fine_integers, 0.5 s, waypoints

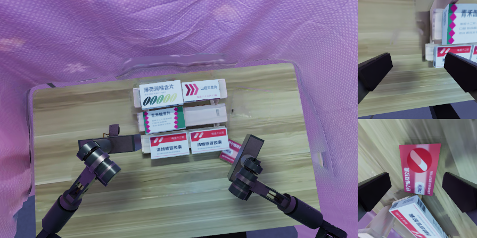R 391 -186 69, 17 -11 -98, -83 51 -21, 79. L 466 197 167, 19 -11 -97, -2 -99 11, 80. Camera 323 35 1099, 21 -2 -98, -10 -99 0
39088,-18580,6933,-14755,26500,-2793,7911,46610,19672,16668,30178,-202,2973,8000

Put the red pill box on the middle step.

39823,-18296,3570,-14778,26561,-2392,7956,46431,19546,16434,30173,-248,2903,8000
